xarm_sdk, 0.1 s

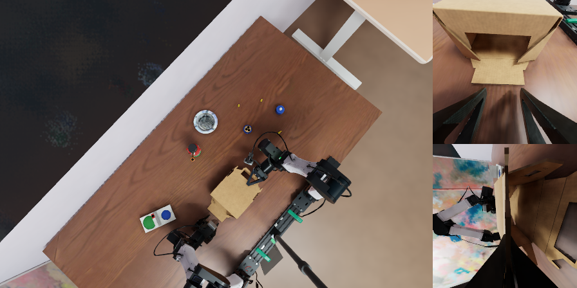R 250 -91 93, 11 95 -28, -2 -28 -96, 3. L 256 154 24, -4 -83 -56, -100 2 5, 52. Camera 358 -5 1345, 10 -9 -99, -75 -66 -1
right.set_servo_cartesian([250.3, -91.3, 93.4, -106.1, -0.8, -6.3])
right.set_gripper_position(29)
left.set_servo_cartesian([256.1, 153.9, 24.4, 174.5, -56.1, -86.5])
left.set_gripper_position(466)

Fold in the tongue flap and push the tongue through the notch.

right.set_servo_cartesian([250.2, -91.3, 93.3, -106.1, -0.8, -6.3])
right.set_gripper_position(0)
left.set_servo_cartesian([265.8, 155.5, 21.1, 181.4, -56.8, -93.2])
left.set_gripper_position(361)
